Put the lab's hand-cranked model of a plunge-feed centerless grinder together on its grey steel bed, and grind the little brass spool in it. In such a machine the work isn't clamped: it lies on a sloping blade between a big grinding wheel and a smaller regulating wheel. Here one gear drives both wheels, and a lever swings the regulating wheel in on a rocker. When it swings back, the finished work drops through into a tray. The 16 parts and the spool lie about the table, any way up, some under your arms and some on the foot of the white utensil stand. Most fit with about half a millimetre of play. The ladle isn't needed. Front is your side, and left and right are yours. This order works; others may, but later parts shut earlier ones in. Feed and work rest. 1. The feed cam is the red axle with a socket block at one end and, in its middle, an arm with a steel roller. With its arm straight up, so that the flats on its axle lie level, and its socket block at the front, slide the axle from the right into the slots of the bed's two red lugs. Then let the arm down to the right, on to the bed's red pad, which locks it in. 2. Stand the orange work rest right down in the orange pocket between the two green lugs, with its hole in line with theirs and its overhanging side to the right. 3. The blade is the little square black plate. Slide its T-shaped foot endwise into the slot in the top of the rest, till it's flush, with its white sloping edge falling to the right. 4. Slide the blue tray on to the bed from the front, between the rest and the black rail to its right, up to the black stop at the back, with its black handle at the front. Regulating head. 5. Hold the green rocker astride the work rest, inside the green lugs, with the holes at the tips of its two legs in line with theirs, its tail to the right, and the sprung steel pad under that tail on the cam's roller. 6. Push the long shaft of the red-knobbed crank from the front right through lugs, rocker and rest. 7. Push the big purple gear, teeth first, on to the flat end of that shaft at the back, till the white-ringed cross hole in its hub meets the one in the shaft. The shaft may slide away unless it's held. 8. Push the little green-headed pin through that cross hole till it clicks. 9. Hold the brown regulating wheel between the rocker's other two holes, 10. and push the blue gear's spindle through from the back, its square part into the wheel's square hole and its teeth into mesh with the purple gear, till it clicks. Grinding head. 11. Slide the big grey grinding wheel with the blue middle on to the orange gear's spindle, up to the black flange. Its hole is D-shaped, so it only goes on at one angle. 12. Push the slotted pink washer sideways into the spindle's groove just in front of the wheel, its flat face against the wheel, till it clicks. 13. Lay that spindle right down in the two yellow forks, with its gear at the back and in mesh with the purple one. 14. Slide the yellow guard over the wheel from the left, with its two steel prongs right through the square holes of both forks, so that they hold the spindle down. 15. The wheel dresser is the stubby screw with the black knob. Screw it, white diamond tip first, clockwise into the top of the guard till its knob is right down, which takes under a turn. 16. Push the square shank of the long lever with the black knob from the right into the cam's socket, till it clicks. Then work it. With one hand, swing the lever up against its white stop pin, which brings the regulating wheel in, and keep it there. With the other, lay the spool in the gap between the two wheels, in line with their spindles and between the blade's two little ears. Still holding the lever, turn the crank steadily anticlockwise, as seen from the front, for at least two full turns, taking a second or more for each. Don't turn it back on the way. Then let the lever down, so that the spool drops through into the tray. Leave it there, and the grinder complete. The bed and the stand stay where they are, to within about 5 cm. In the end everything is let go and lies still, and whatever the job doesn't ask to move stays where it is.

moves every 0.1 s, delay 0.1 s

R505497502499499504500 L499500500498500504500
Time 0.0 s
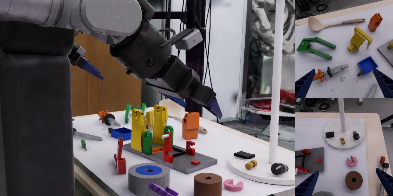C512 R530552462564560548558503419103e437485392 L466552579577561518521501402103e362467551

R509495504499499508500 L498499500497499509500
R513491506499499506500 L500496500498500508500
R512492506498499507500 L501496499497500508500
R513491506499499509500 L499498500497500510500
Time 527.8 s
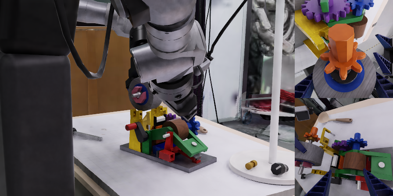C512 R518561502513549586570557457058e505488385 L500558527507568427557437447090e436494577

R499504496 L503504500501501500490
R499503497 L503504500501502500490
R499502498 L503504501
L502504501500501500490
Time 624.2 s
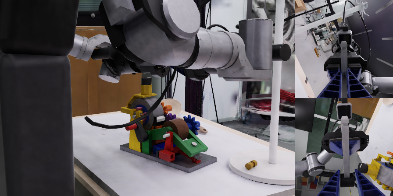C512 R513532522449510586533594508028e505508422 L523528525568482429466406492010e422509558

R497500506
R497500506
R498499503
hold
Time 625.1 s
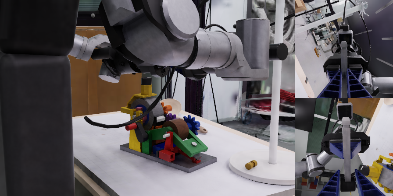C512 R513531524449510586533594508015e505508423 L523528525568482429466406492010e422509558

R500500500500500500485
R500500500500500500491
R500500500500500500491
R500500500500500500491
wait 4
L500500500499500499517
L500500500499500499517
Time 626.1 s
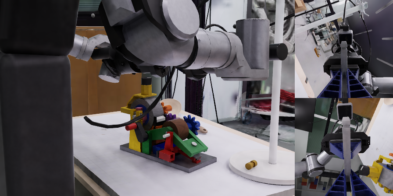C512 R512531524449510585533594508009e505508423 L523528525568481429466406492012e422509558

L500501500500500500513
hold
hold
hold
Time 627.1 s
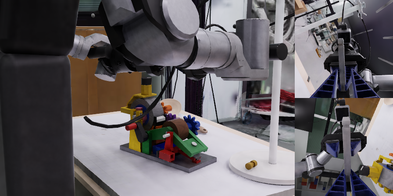C512 R512531524449510585533594508009e505508423 L518527528569483429465407488025e418508559

R499500498500500499491 L490497500503498499500
R498500496500500497491 L491493493504498498500e480495505
R498500494499500496491 L491491490504498498500e479494505
R498499494499500496491 L491493488504499499500
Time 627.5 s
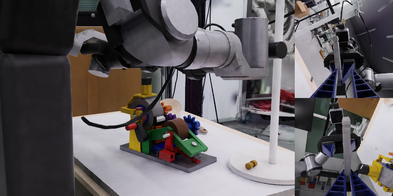C512 R512531523449512585535593508009e504508422 L516525527571485431463409483025e412507560

R498499495499499496491 L491492488504499499500
R497499495499499496491 L491492489504499498500
R497499495499499496491 L491492489504498498500
R497500495499500497491 L493493491503498499500
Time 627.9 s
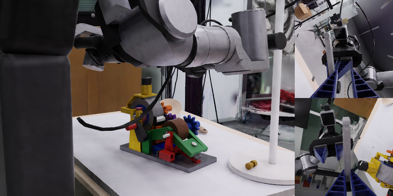C512 R511531520449516585541591507010e504508419 L512522522572488432462411476025e404505559

R498500494499500497491 L491495490503499499500
R497500493499499496491 L490497489504499498500
R497500493499499495491 L490498488505498498500
R498499493499499495491 L490498488504498499500
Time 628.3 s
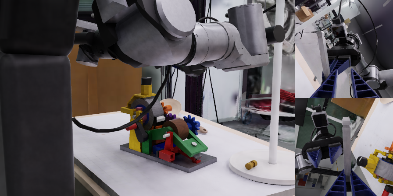C512 R510531518450519584545589506010e503507416 L510520519573490433461413471025e399504558

R498499492499499495491e501496488 L489498488504499499500
R497499492499499495491 L489499488504499498500
R496500493499499495491 L490499487504499498500
R497500494499499495491 L491499487504498499500e487492500
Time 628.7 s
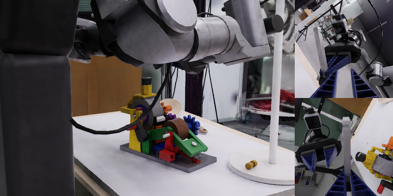C512 R509531515450524583551586506010e503506412 L506520515574492434459416464025e393502555

R497501493499499496491 L490499488504498499500e487492500
R498501492499499496491 L489502487504499499500
R499502492499499495491 L489503488504499499500
R499502493499499494491 L490503488504499499500
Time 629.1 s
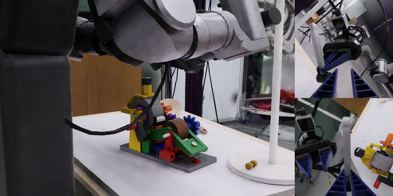C512 R508532512451529582556582505010e502505408 L502520509576496435459420457025e387499554

R498501493499499495491 L490503488504499499500
R498501492499499495491 L490503488504499499500
R499502492499499495491 L490503488504499499500
R499501493499499496491 L491502488503499499500
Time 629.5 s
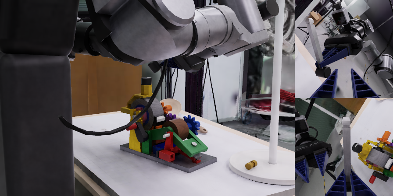C512 R507532509451533581561579505010e501505406 L499521506577499436458423451025e384498551

R500502494499499495491 L492506490503499499500
R501504494499499495491 L493509491503498499500
R501504493499498495491 L494511492504498499500
R500504493498498495491 L493512492504499499500e495498495
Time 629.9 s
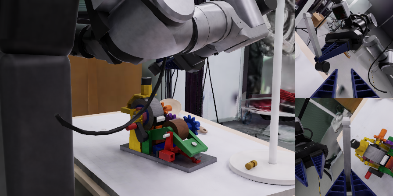C512 R507534506452538579567574504010e501504403 L495524502578501438458428445025e380497547

R500504493498498495491 L493512492504499499500e496498496
R500504493499499496491 L493513492504499499500
R500504493499499495491 L493513492504499499500
R500504494499499495491 L494512492503499500500
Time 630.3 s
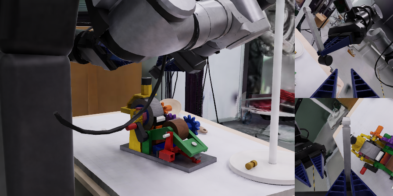C512 R508536504454543577571570504010e501503401 L493529499579503439457433440025e378496544

R501504495499498496491 L495512493503499500500
R501505494499498496491 L496513495504499499500
R501505494499498495491 L496515496504499499500
R501505494499498495491 L496515495504499499500
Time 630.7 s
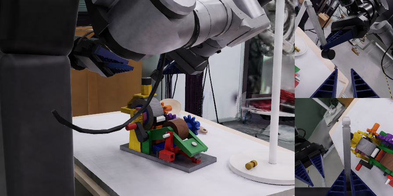C512 R508537502454546576575566505010e501502400 L492533497580506441457437436025e378496541

R501505494498498496491 L496515495504499500500
R501505494498498496491 L496514494504499500500
R500505494499498495491 L496515495504499499500
R500505495499498495491 L496514495503499499500
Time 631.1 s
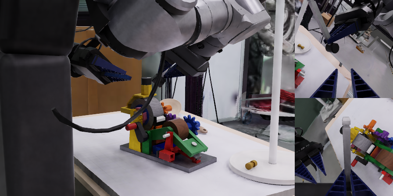C512 R509539499456551574579562505010e502501399 L490539496581509442457442431025e377497537

R500505495499498496491 L496514496503499500500e500501497
R501505495499498496491 L497515497504499500500e500501498
R501506494498498496491 L497516496505499499500
R501506494498497495491 L498515496504499499500
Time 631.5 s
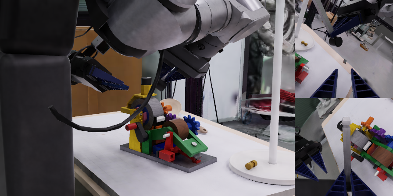C512 R509542497457554572582557506010e502500397 L489545495582511444457447427025e377497535

R501505495499497495491 L497515496504499500500
R501505495499498496491 L497515497504499500500
R501505495499498496491 L497515497504499499500
R501506495499498496491 L497515497504499499500
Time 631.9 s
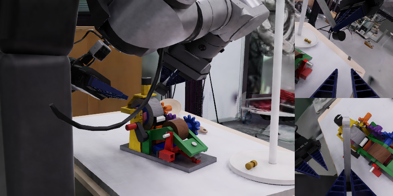C512 R510544495458558570585552508010e502499397 L489551493583514446457453423025e378498531

R501506495498497496491 L498515497504499500500e502502497
R501506495498497496491 L498515497504500500500e502502498
R502505495499497495491 L497514496504500499500
R502505495499497495491 L498514497505499499500
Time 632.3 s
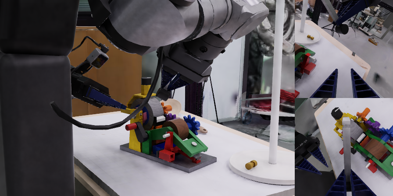C512 R510546493459562567588547509010e502499396 L488557492583516447457458420025e379499529

R501505495498498496491 L498515498504499500500
R501505495498498496491 L498516498504499500500
R501505495499497496491 L498515497504500499500
R501506495499497496491 L498514497504500499500e504503500
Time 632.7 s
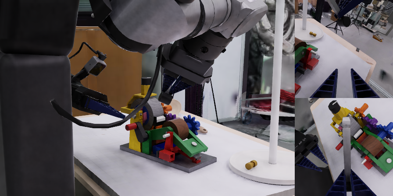C512 R511549491461566564590542512010e503498395 L487563491584519449458465416025e381501525

R502508494498497495491 L498514498505499500500e503503501
R502509493498496494491 L497515496505500500500
R502509493498496494491 L497515496504500500500
R503509493497496495491 L498515497504500499500
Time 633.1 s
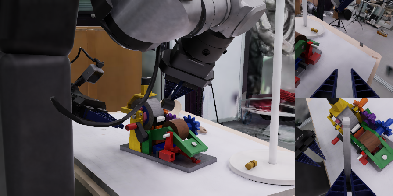C512 R512552489463570561592536514010e503497394 L486569491584522451458471414025e382502524

R503508493497496495491 L499514497504500499500
R502505496499497496491 L500509498e503503502
R502506495498496495491 L500503499e501501507
R503510492497495494491 L499501498
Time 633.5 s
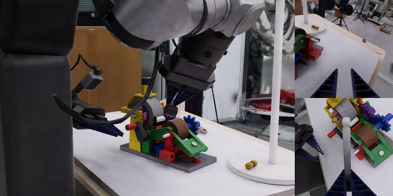C512 R514556486466575556594530518010e504497394 L486573490585523453458475413025e384503523

R504511492497494493491 L499501498
R504511492497495493491
R502506495498497496491
R502506495498496496491
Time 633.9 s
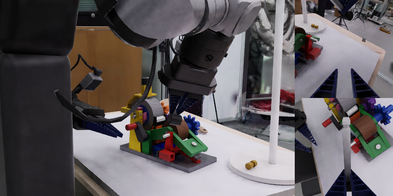C512 R515559483468580551595523523010e505496394 L486573490585524452458475413025e384503524

R504509493497494494491
R505511492496494493491 Le499500507
R505511492496494493491 Le499500508
R502506495498496496491
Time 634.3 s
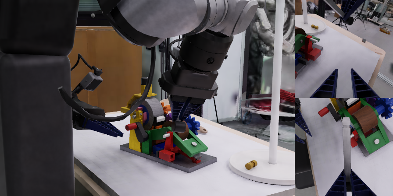C512 R517564480472585545595516528010e505496394 L486573490585523453458475413025e384503525

R503506496498496496491
R505510494497494495491
R505511493496493494491
R506512491496494494491
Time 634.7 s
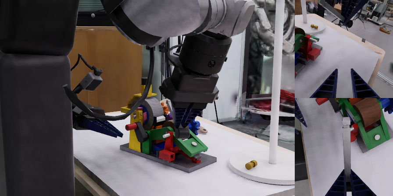C512 R518567478475588540593511534010e506495394 L486573490585523452458475413025e384503526

R503507495498496497491
R504507495497496497491
R506509494496494495491
R506511493496493494491
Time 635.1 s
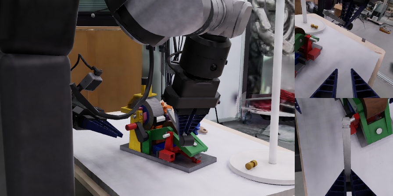C512 R520571475478592533591507541010e508495395 L486573490585523452458475413025e384503526

R506511493496494494491 Le499500506
R504507496497496497491 Le499500507
R505507498497495497491e510496503
R508509498497494496491e512496505
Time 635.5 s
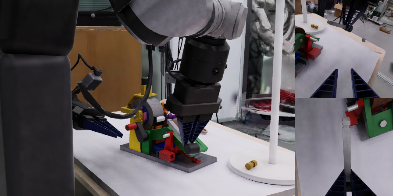C512 R522575473482594527588503548010e509495397 L486573490585523452458475413025e384503528

R510511495496494495491
R509512495495493495491
R505507498497495497491
R506505502497496497491
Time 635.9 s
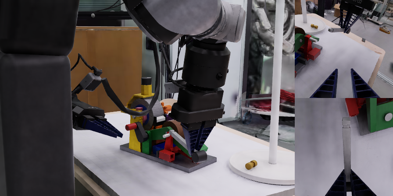C512 R525579471486597521584501554010e513495400 L486573490585523452458475413025e384503528

R511506503496494496491e515496512
R512507505496493496491e519495515
R514507502495493495491
R508504502497496497491
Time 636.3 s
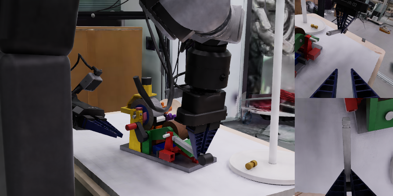C512 R529582472489598515580500560009e517494403 L486573490585523452458475413025e384503528

R505504504497496498491
R507506504496495497491
R508506506496494497491e514496515
R508505505497495498491e515493514
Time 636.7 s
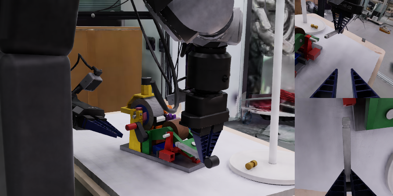C512 R532584474493599509575500566009e520495409 L486573490585523452458475413025e384503528

R509504504497495497491
R507504503497496497491 Le500500506
R502502503498498499491 Le500500506
R501503502
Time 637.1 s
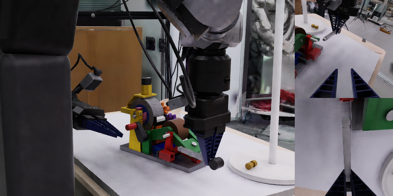C512 R535586475495600505572500569010e523493413 L486573490585524453458475413025e384503529

R499505502e507495504
R499505503e508494504
R501504501500498499491
R500504501
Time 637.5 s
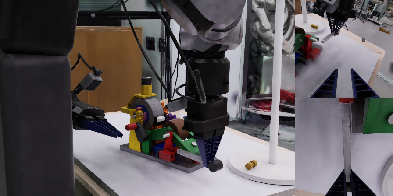C512 R534587475495600505572500570010e525493415 L486573490585524452458475413025e384503529

R499504501
R499505502
R498505502e505497506
R498505501e506496506
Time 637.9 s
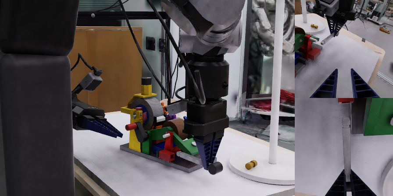C512 R533590476495600505571500570010e525493416 L486573490585524452458475413025e384503529

R501503501499499499491
R500504501
R499504503
R500504502
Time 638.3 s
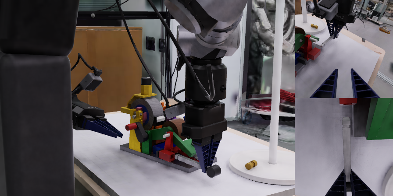C512 R533591476496600504571500571010e526492417 L486573490585524452458475413025e384503529

R500503502
R500501501
R500500501e504497503
Re504497502
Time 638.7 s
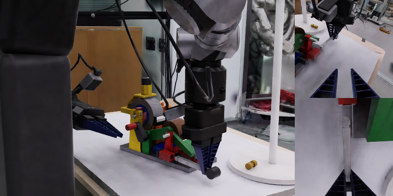C512 R533592477496600504571500570010e525493418 L486573490585524452458475413025e384503529

hold
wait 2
R500500501
R500499501499500499491
R500499503
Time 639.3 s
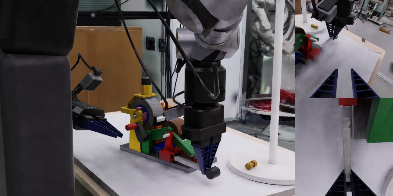C512 R533592476497600503571500570010e526492418 L486573490585524452458475413025e384503529

R498499505499499499491
R498499505
R497499505499500499491
R497499504
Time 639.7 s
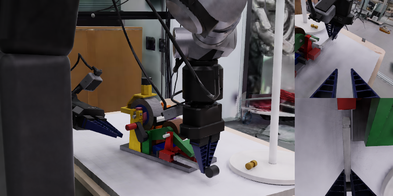C512 R533591478498600502571500570010e526493420 L486573490585524452458475413025e384503529

R497500504
R497500503
R498499503
R497499503
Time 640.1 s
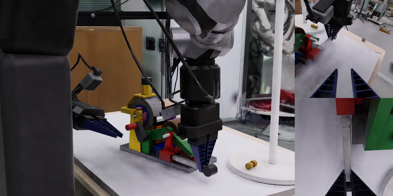C512 R532591479498600501571500570010e526493421 L486573490585524452458475413025e384503529

R497500504
R497500504
R498500503
R498499503
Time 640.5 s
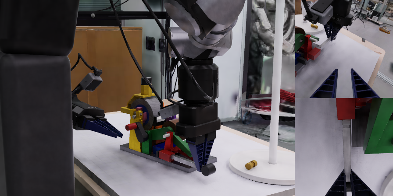C512 R531591480498600502571500571010e526493422 L486573490585524452458475413025e384503529

R498499503
R497500504
R496500504
R498500503
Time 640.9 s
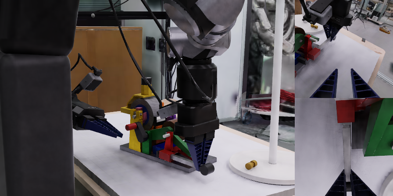C512 R530591480498600502571500570010e525494422 L486573490585524452458475413025e384503529

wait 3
R499500501
R499500502
R498500502
R498500503501500500491
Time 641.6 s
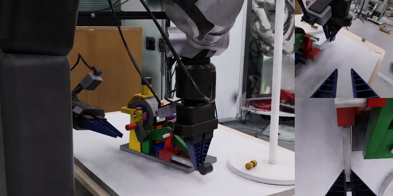C512 R530591481498600502571500571010e525494423 L486573490585524452458475413025e384503529

R497500504
R496500505
R496500504
R496500504
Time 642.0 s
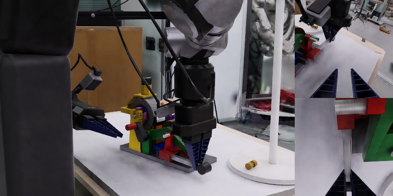C512 R529591482498600502571500571009e525494423 L486573490585524452458475413025e384503529

R495500506
R495500506
R497499504
R497499503
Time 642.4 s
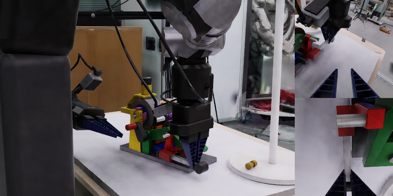C512 R528591483498600502571500571010e525495424 L486573490585524452458475413025e384503529

R498499503
R498500503
R498500503
R498500503
R498500503
R498500503
R498499503
R498499503
R498500503
R498500503
R498499503
R498499503
R498499502
R499499502
R500499501
R501500499
R502500498
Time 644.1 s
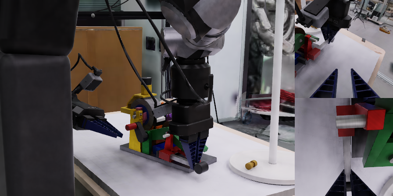C512 R528592483498600502571500571009e525495424 L486573490585524452458475413025e384503529

R502499498
R502499498
R502499498
R502499498
R502500498
R502500498
R501500499
R501500499
R502500498
R502500498
R501500499
R501500499
R502500498
R501500499500500500517 L501493501499499499500
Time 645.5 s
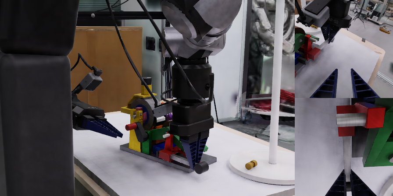C512 R528591483498600503571500571009e525495424 L486573490585524452458475413025e384503529

R501500499500500500517 L501487501498499498500
R501500499500500500513 L501485501498499497500
R501500498 L501486502498500497500
R501500498 L501486502497500498500
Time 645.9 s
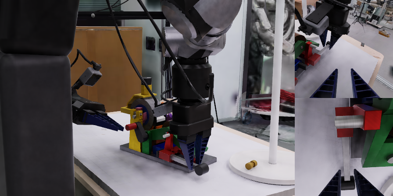C512 R528591484498600503570499571025e525495424 L486568490586519452457474413025e383502529

R501500497 L500486503497499498500
R501497497 L500486502497499497500
R501494497499501500500 L500486502498500497500
R502492497499502499500 L501486502498500498500
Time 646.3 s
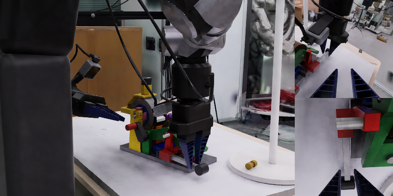C512 R527591484497600503570499571025e525494424 L487563491587514452457473414025e381501529

R503491498500502499500 L501485502497499498500
R502491498 L501485502497499497500
R502491497500502499500 L500485502497500497500e497497507
R502491497 L501486502497500498500e497497508
